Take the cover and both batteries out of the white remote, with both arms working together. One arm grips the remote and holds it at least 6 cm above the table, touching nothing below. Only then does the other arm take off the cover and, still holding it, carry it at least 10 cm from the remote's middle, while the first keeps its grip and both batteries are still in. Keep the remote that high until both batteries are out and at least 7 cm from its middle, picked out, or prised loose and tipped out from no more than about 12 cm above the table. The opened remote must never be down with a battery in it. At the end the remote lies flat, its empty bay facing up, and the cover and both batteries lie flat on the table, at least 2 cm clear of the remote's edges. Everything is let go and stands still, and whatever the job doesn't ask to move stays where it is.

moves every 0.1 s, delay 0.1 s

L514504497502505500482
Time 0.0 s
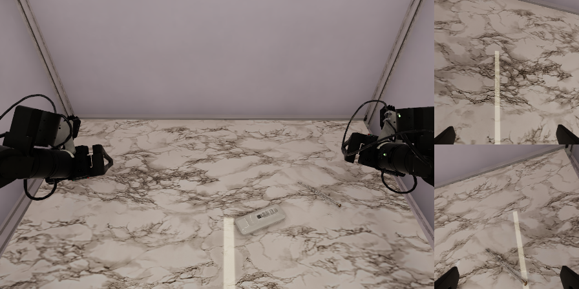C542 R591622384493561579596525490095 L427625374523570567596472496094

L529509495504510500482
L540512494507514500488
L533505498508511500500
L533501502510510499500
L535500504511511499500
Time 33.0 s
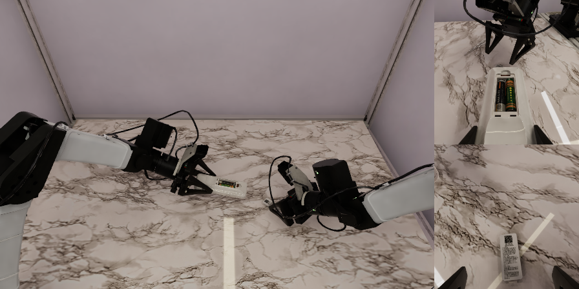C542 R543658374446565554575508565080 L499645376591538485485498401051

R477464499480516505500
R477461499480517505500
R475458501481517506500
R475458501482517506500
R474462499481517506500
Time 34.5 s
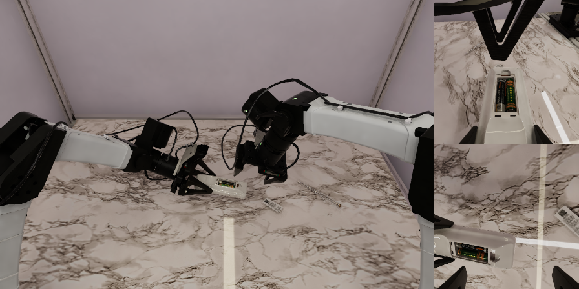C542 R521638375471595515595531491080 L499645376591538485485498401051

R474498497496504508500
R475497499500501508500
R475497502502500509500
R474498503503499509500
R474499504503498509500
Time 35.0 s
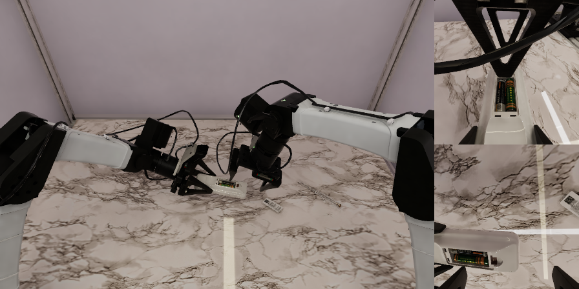C542 R520641373473596509594528482080 L499645376591538485485498401051

R473500505503498509500
R474500504503498509500
R475497505504498510500
R475493505504498510500
R476492504504498510500
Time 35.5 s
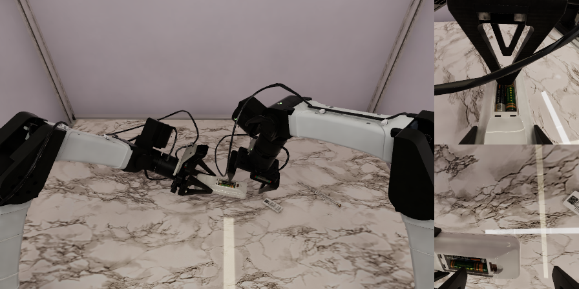C542 R519643373473596508594528482080 L499645376591538485485498401051

R477493503504498509500
R477493503504498509500
R479493504504498509500
R484494505503498507500
R490496506503499505500
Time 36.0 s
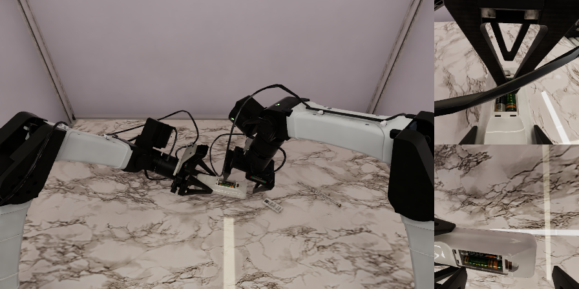C542 R515642373468594509593533484080 L499645376591538485485498401051

R496498505502500503500
R498499503
hold
R502500500
R503500500
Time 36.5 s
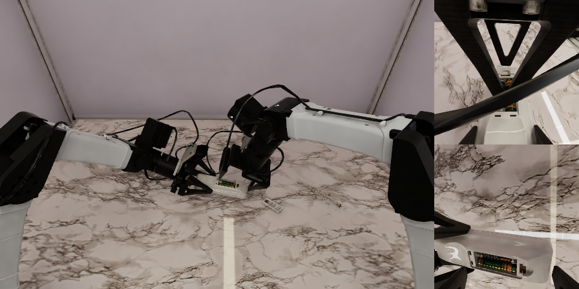C542 R512642374464593511592537485080 L499645376591538485485498401051

R503500500
R502499500
R502499500
R502499500
R502499500
R502499500
R502499500
R501503500
R500507500
R500507500
R498507501502500502500
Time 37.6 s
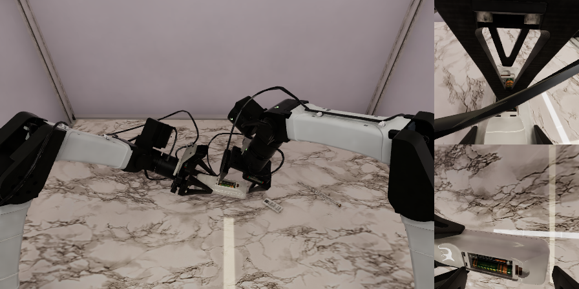C542 R513643373465593510592536485080 L499645376591538485485498401051

R496506503502499503500
R496506503503499503500
R496503504503499503500 L500498500
R495504503503499503500 L500496500
R496504503503499503500 L500494499
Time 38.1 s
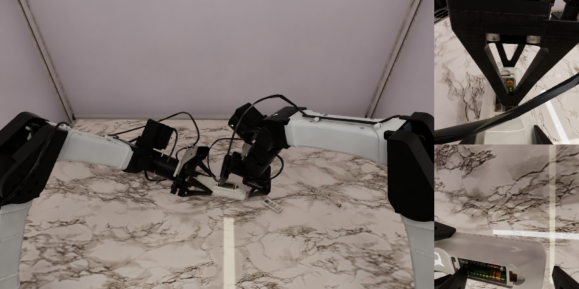C542 R513647373465593510592536485080 L499646376591540486486497401051

R497502503502499502500 L501493499
R497501503 L502492498501502497490
R497500502 L502492498501502497490
R497500502 L502492499501502497490
R497500502 L501492499501502497490
R498501503 L501492499501502497490
R497501502 L502492498501502497490
R498501502 L502492498501502497490
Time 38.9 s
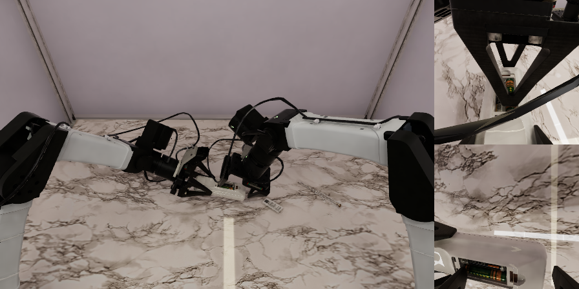C542 R513648373463592511591538485080 L499647376590540486486496401051

R498501501 L502493499
L502494499
R501502500 L502494499
R501502500 L502495499
R501502500 L502495499
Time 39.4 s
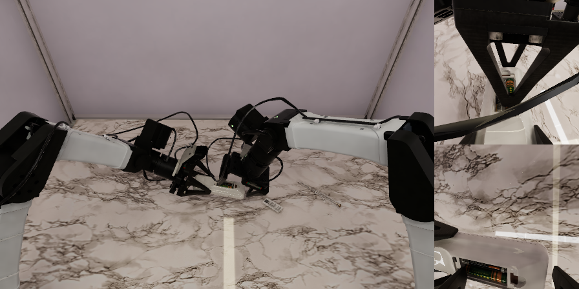C542 R512647374462592512591539486080 L498646376591539486486497401051

R500502499 L502495499
R501502499 L502495499
R501502499 L502495499
R501502499 L502496499
R501502499 L502496499
R501502499 L502496499
R501502499 L502496499
R501502499 L501496499
R501502499 L501496499
R501502499 L501496499
R501502499 L501496499
R501502499 L501496499
R501502499 L501496499
R500502499500501498495 L501496500
R500503499499501497495 L501497499
R500503499499501496495 L501497499
R502504499499501494495 L501497499
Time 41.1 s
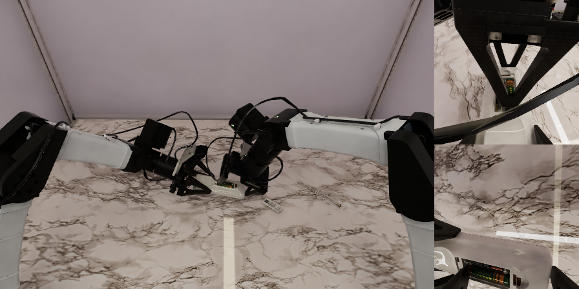C542 R511647374461591512591540487075 L498646377591539486486497401051

R501506499499501492495 L501498499
R501508498498501491495
R501510499499501492495
R501511499499501493495 L499502499
R501512499500501493508 L499503499499499503490
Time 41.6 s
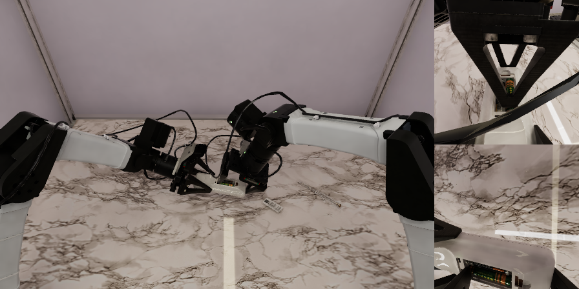C542 R511645374463592510591538486072 L499645377592537486485499401051

R501512499500501493500 L499503499499499503490
R501512499500501493500 L499503499499499503490
R501512499500501494500 L500503499499499503490
R501512499500501494500 L500502499
R502512500500501494500 L500502500
